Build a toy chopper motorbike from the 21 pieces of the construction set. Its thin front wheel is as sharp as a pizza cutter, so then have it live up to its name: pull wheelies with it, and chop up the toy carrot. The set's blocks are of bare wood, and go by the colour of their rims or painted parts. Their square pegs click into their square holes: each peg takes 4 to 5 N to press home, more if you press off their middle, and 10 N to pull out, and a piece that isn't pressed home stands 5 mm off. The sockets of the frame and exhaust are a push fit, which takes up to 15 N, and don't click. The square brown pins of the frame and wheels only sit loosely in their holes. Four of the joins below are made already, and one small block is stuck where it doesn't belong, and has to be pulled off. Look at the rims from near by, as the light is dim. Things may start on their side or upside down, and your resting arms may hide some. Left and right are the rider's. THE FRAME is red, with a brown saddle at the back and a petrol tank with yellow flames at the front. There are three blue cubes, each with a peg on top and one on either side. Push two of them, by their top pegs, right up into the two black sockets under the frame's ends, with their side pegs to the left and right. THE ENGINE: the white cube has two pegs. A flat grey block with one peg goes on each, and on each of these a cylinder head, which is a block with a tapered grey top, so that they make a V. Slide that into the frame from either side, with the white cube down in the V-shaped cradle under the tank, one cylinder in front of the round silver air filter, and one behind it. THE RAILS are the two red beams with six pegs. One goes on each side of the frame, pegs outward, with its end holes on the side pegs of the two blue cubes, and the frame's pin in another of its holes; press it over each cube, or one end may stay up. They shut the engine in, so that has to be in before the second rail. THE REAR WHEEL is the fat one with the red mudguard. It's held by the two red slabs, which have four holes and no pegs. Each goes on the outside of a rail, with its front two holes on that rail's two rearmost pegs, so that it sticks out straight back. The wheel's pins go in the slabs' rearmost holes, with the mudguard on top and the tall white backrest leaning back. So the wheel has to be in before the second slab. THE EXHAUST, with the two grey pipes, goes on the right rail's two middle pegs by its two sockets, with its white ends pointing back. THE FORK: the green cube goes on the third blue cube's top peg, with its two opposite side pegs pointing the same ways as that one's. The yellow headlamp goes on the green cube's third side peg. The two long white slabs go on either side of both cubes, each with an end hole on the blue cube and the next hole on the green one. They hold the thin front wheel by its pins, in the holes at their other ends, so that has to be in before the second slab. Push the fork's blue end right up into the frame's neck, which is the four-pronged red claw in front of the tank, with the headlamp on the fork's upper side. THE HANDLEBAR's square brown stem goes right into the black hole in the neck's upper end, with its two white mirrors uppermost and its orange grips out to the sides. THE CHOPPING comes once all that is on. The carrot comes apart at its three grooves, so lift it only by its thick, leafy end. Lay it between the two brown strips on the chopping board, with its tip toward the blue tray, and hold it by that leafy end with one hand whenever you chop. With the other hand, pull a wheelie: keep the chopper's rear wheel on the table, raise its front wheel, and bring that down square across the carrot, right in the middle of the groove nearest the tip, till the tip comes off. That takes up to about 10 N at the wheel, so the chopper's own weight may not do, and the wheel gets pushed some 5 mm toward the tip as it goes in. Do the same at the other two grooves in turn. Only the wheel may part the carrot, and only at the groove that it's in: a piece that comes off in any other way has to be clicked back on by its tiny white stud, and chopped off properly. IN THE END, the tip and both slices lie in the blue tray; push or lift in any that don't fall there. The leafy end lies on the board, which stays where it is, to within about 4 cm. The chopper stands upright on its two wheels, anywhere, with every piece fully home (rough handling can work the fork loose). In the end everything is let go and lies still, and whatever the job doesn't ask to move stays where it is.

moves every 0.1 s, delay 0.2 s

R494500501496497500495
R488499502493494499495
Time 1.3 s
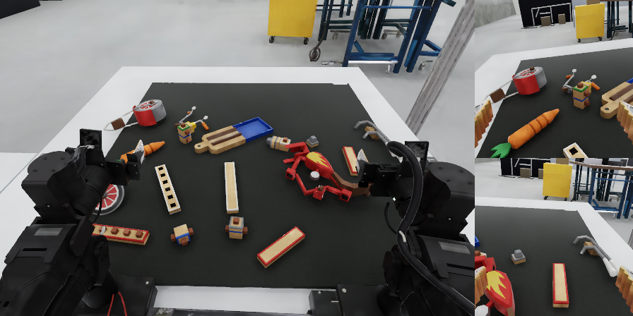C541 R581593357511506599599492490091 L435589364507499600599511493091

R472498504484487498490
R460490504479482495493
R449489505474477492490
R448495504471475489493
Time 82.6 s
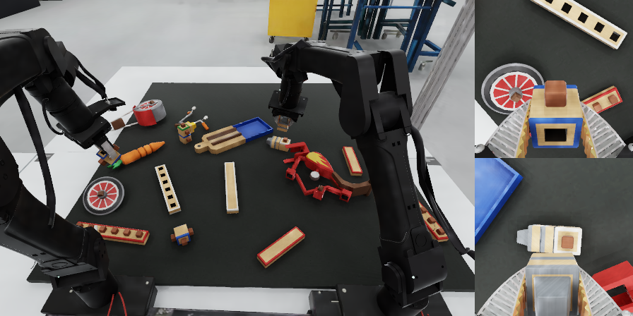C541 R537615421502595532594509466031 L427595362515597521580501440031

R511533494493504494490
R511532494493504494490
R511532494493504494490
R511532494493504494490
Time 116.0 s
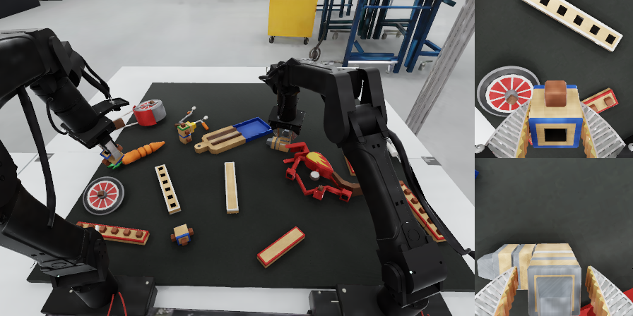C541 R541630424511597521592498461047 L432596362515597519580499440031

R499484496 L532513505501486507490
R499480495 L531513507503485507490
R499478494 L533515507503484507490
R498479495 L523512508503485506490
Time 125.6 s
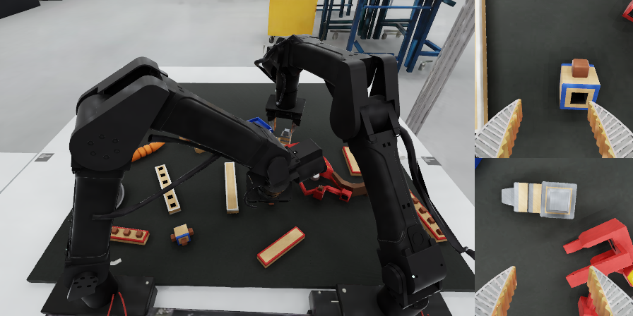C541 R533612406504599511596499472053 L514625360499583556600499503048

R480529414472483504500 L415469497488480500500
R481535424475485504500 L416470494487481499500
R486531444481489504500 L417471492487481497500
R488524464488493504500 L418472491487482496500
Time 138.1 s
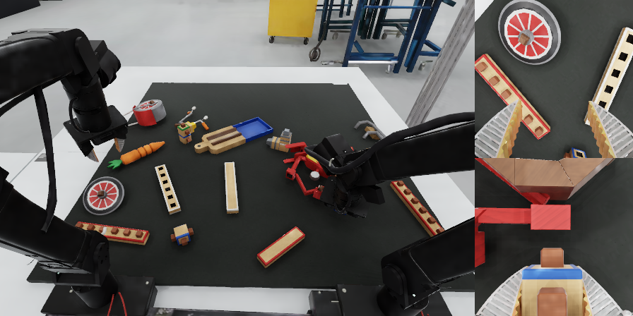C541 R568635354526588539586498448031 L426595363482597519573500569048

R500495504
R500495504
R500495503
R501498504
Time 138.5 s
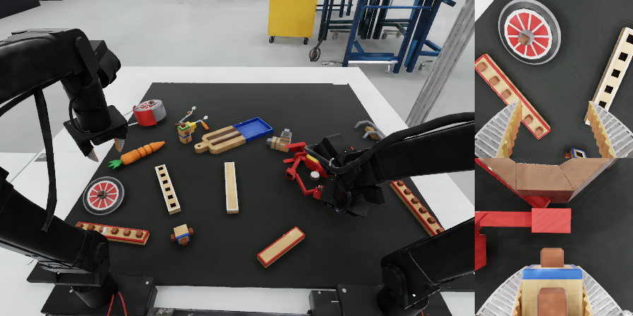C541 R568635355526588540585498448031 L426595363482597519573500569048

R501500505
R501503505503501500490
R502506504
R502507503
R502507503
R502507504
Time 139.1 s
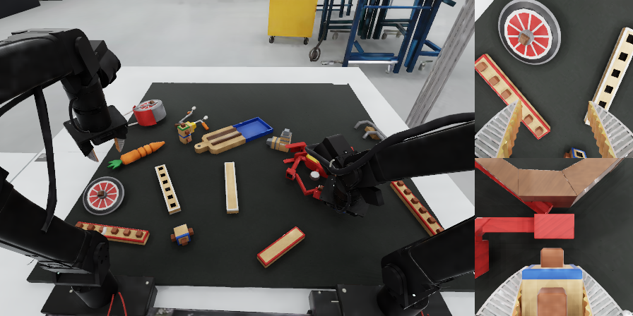C541 R568636356526587542585500447031 L426595363482597519573500569048

R502506503
R502504502
R501502501
hold
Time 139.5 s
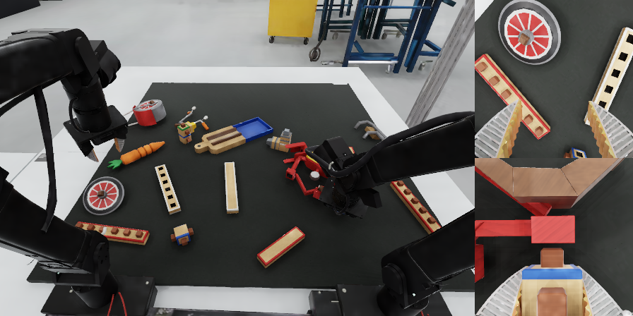C541 R568637356526587542585500447031 L426595363482597519573500569048

R501502500
R501502500
R501502499
R501502499
R501502499
R501502499
R501502499
R501502499
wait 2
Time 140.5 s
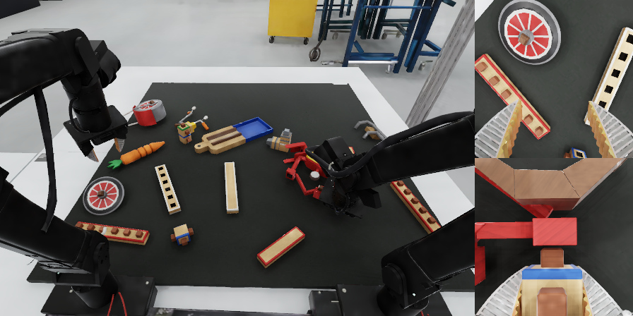C541 R568638357526587542585500447031 L426595363482597519573500569048

hold
hold
hold
R500501499
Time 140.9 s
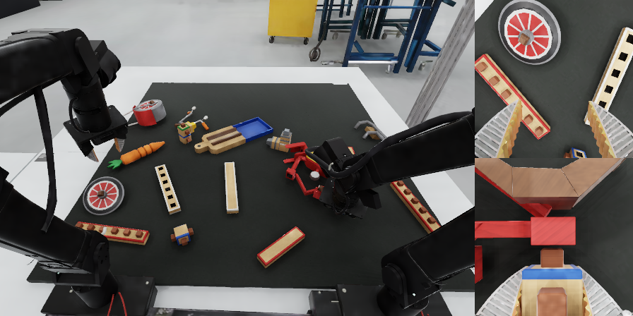C541 R569638357527587542585500447031 L426595363482597519573500569048

hold
hold
hold
hold
hold
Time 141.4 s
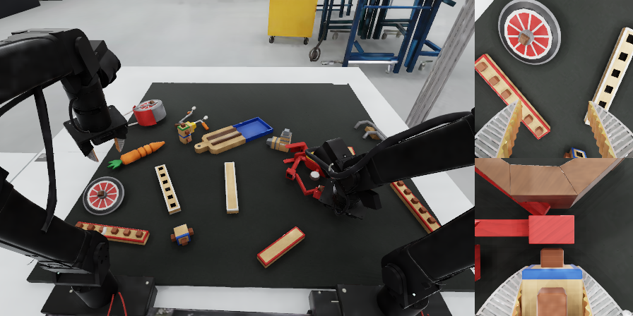C541 R569638356527587542585499447031 L426595363482597519573500569048

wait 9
R501500501
R501500503
R502500504
R503500505
R503499506
R502499506
R502499506
R502499507
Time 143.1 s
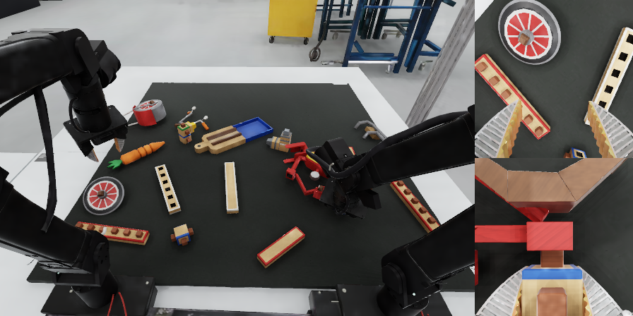C541 R569638357527586542585499447031 L426595363482597519573500569048

R501499506
R500499505
R500499504
R500499504
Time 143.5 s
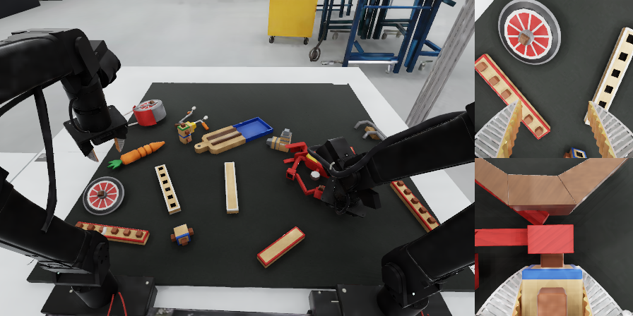C541 R570638358528586543585499447031 L426595363482597519573500569048

R500499504
R499499504
R499499504
R499499503
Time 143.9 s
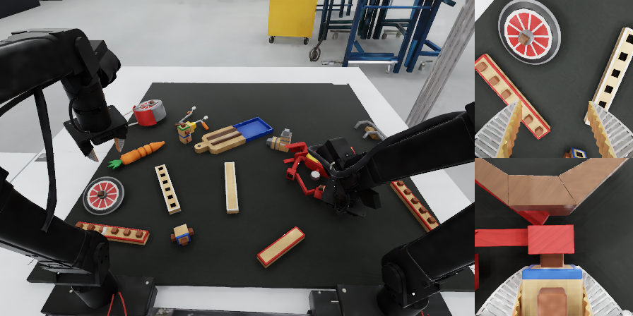C541 R570638358528586543585499447031 L426595363482597519573500569048

R498499503
R498499503
R498499503
R498499503
R498499503
R498499502
R498500502
R498500501
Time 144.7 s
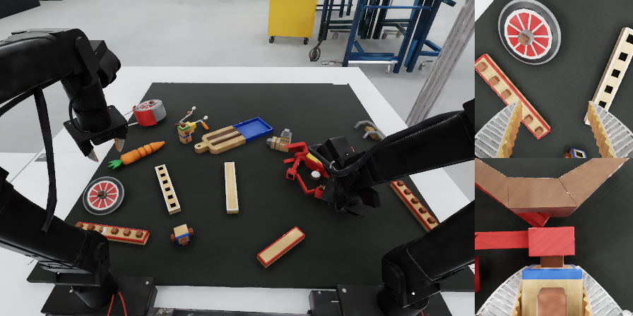C541 R571638358528586542585499447031 L426595363482597519573500569048

R498500501499500502518
R497499501500500502518
R497500501500500502516
R496498502
R496498502
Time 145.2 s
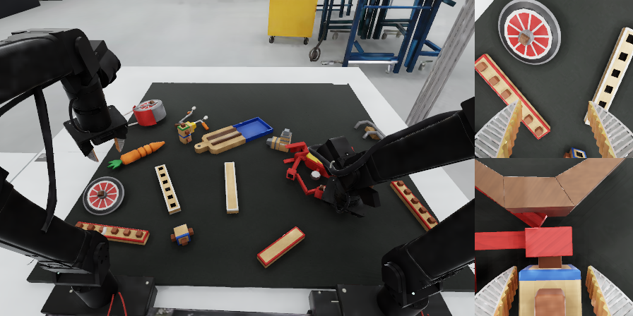C541 R571639358528586542585498447048 L426595363482597519573500569048

R496498502
R496495500
R495492498500499501500
R493482495499498500500
R491472492499496499500
R492460493494488496500
R496456492489480492500
R501459492481469488500
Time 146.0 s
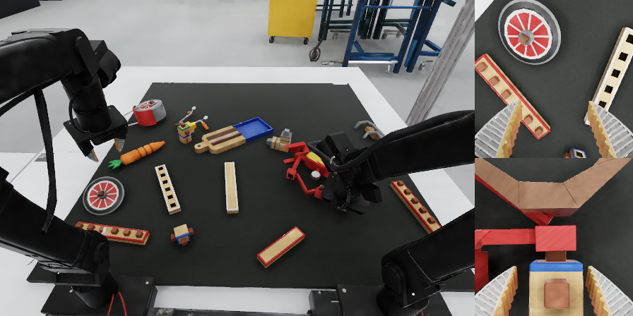C541 R569632359527586543586498450048 L426595363482597519573500569048

R503465490475461486500
R505475490472455486500
R504482490471450487500
R502494490471447489540
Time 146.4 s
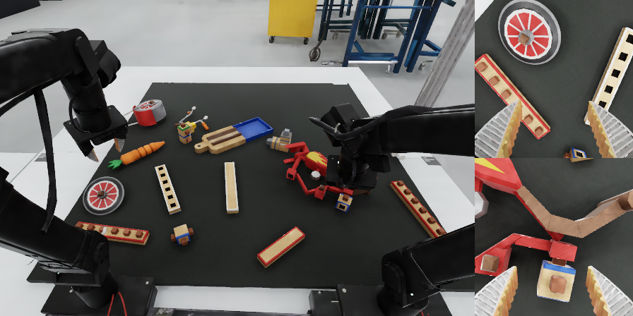C541 R569618362525589538596482479048 L426595363482597519573500569048

R500500491472445491540
R498507494474444494524
R497512497477443497500
R496519499480445500500
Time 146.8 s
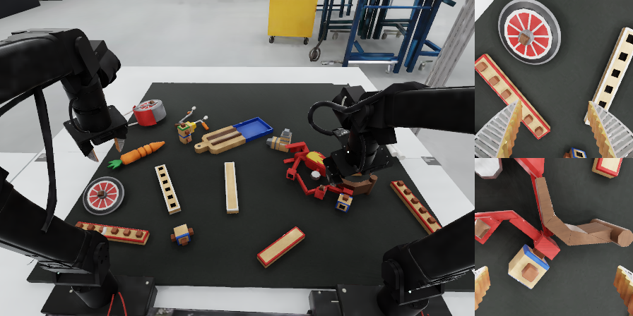C541 R572617362520595525591472530089 L426595363482597519573500569048

R495523499483446502500
R493520500488455503500
R492515503493465504500
R492507504497477504500
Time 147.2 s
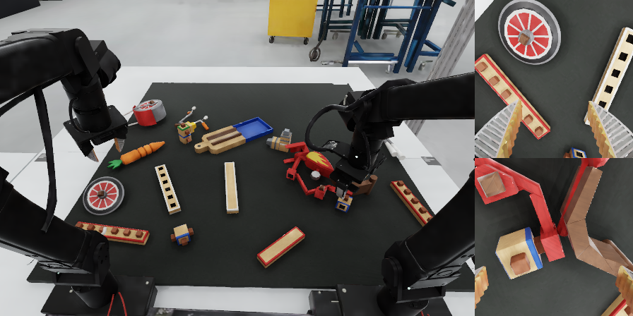C541 R574625361513598512565483574090 L426595363482597519573500569048

R493503503499486504500
R493500502500492504500
R493499501500496504500
R494500500500498504500
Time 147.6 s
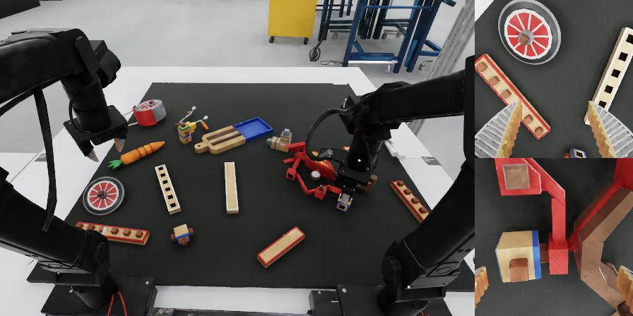C541 R573627363510599511551485585090 L426595363482597519573500569048

R494499500500498504500
R494499500500499503500
R494499500500499503500
R494499500500499503500
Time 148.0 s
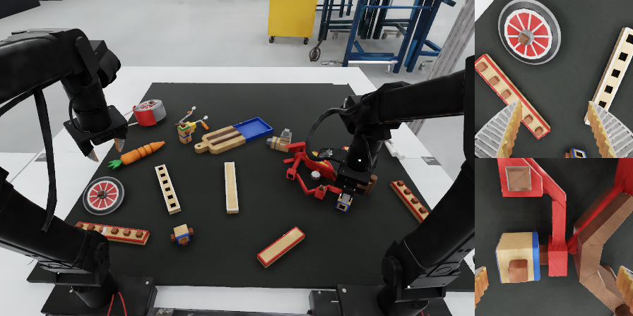C541 R573627363509599512550485585090 L426595363482597519573500569048

R494500500500499503500
R494499500500499503500
R494499500500499503500
R494500499500499503500
R494500499500499503500
R495499499500499503500
R494500499499499503500
R494500499499499503500
R494499499499499503500
R494499499499499503500
R494499499500499503500
R494499499500499503500
R494499499500499503500
R494499499500499503500
R495499499500499503500
R495499499500499503500
R496499499
R497499499
R497499499
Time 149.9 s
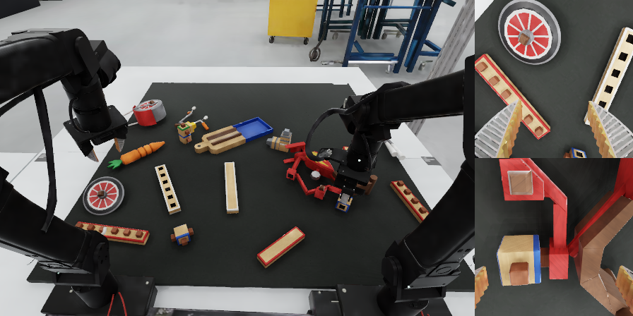C541 R572627363508599512550486585090 L426595363482597519573500569048

R497499499
R498499499
R498499499
R498506500
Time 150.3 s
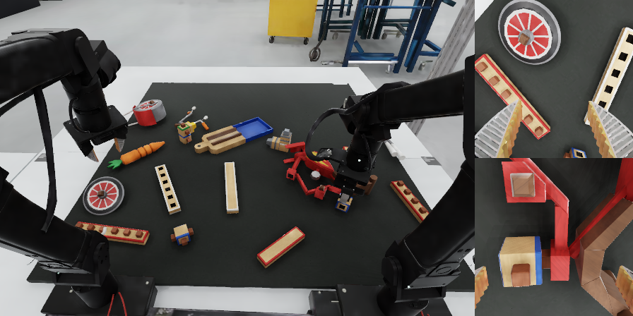C541 R572627363507599512550486586090 L426595363482597519573500569048

R499513500499500500500
R499520500
R499525498
R499524496
R499516498
R499513498
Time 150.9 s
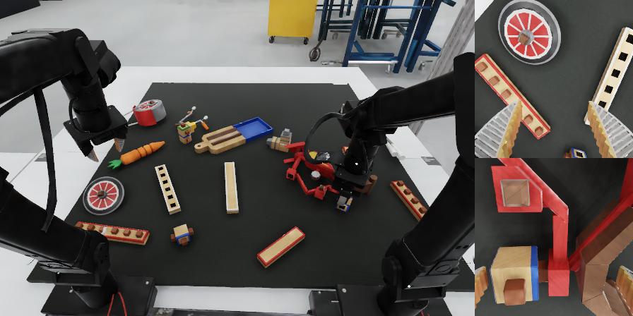C541 R572632364507599511550487586090 L426595363482597519573500569048

R499513497
R500516495
R500514494
R500514495
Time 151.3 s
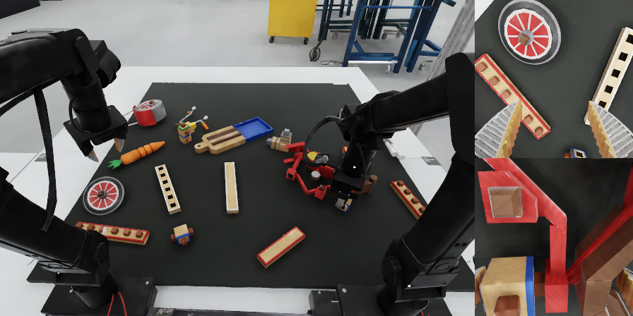C541 R572634365507599513550485585090 L426595363482597519573500569048

R500513496
R500513495
R500511494
R500511493497500500500
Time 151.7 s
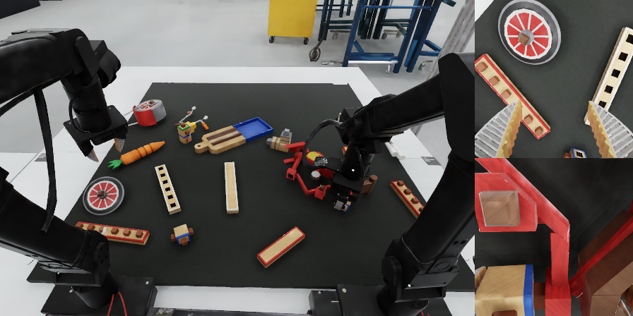C541 R572636365507599513550485585090 L426595363482597519573500569048

R500508493497500500500
R500507493
R500506493
R500506493
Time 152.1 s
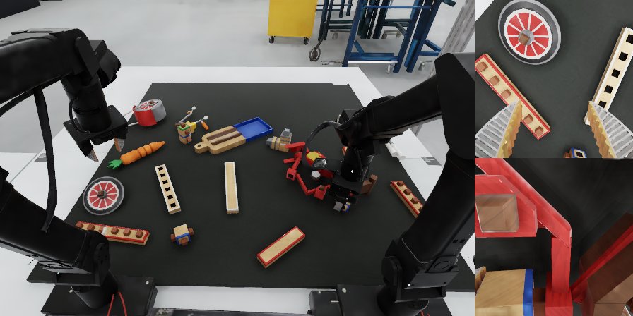C541 R572637365507599513550486585090 L426595363482597519573500569048

R500506493
R500506493
R500506493
R500506494
R500504495
R500502498
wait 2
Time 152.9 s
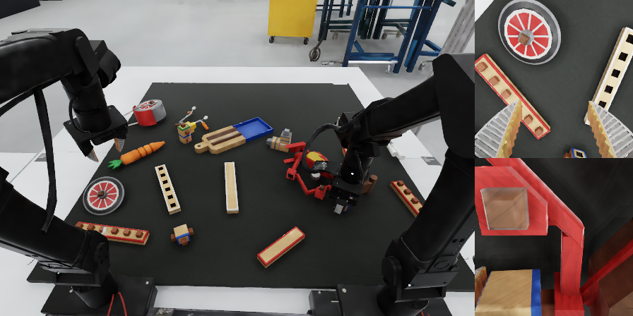C541 R572639364507599511550487586090 L426595363482597519573500569048

R500501499499500500460
R500501499499500500460
R500501498499499500460
R500501498499500500460
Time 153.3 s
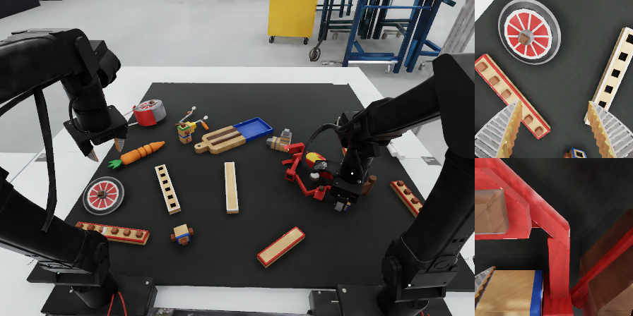C541 R572639364507599511550487586075 L426595363482597519573500569048

R500501498499500500460
R500501498499500500460
R500501498
R500501498
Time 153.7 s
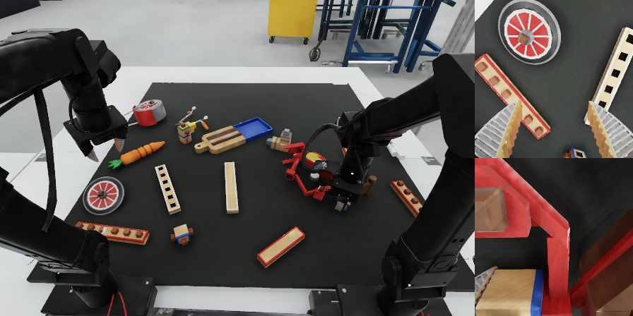C541 R572639364507599511550487586074 L426595363482597519573500569048

R500501498
R500501498
R500501498
R500501498
R500501498
R500501498
R500501498
R500501498
R500501498
R500501498
R500501498
R500501498
R500501498499500500518
R500501498499500500518
R500501498499500500516
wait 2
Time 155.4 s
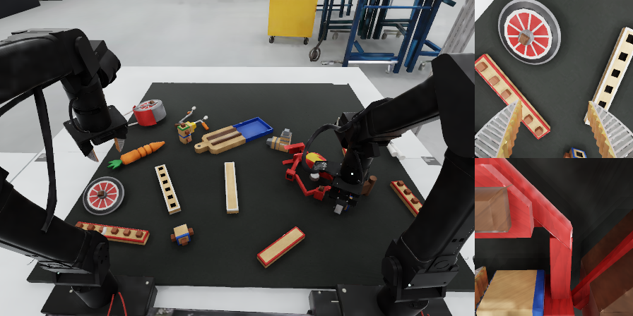C541 R572639364507599511550487586090 L426595363482597519573500569048

hold
R499488498
R498476498
R498465497
R497454502504500500500
R497461504504500500500
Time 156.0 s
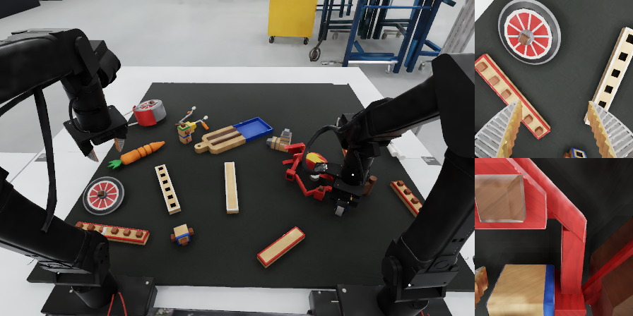C541 R572637362507599507550490586090 L426595363482597519573500569048

R498474503
R498485501
R498488503
R498488505503500500500
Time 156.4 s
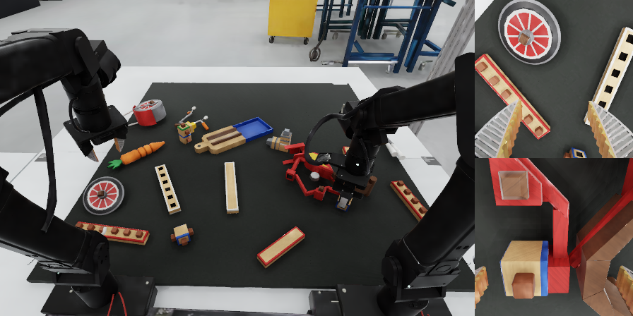C541 R572630361507599508550489586090 L426595363482597519573500569048

R498488507504500500500
R498488508504500500500
R498488507504500500500
R498488508504500500500
R498488508504500500500
R498488507504500500500
R498488507504500500500
R498488507504500500500
R498488507504500500500
R498488508504500500500
R498488508504500500500
R498490507504500500500
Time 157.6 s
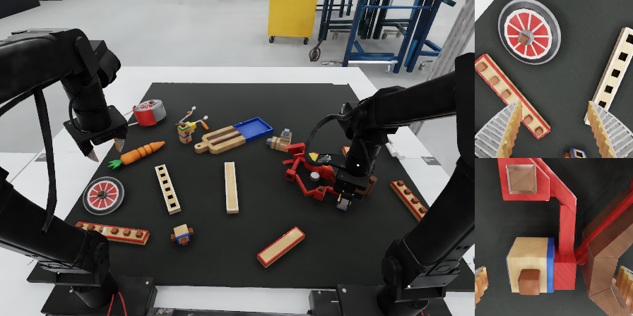C541 R572630361507599508550489586090 L426595363482597519573500569048

R499493504
R499494503
R499494503
R499494503
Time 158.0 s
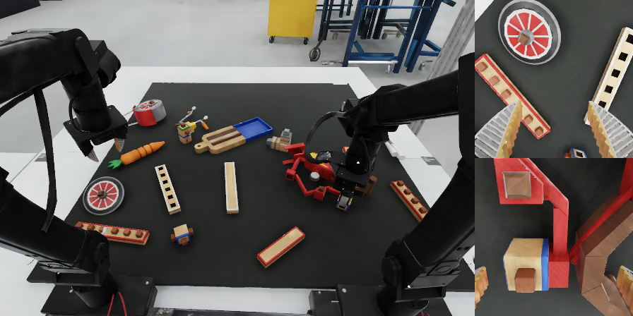C541 R572629362507599510549488586090 L426595363482597519573500569048

R499495503
R499495503
R499495503
R499495503
R499495503 L504502498500505500500
R499495503 L508505495499509500500
R500496503 L517512490496522501506
R500497502 L526519485494533501506
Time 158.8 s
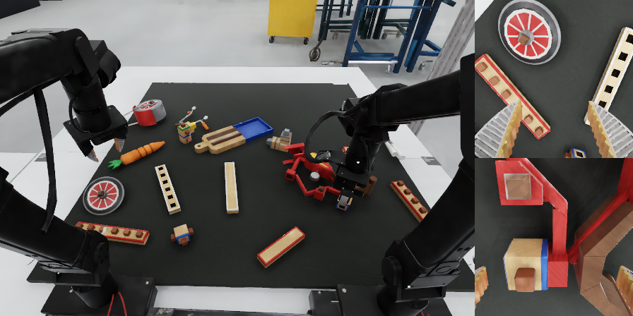C541 R571628362507599511549487586090 L426595363482597519573500568048

R501498502 L534524482492543501507
R501498502 L536525481492548501500
R501498502 L537525481493551501505
R501498502 L538526481493552501500
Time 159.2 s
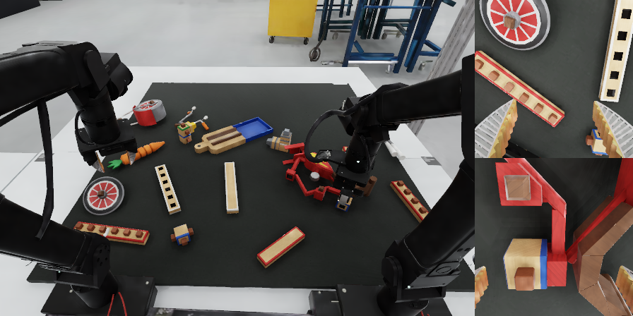C541 R571628362507599511549487586090 L435601356487598516592506538057

R501498502 L538526481494552500505
R501498502 L538526481494552500500
R501499501 L538526481494552500500
L538526481494553499500
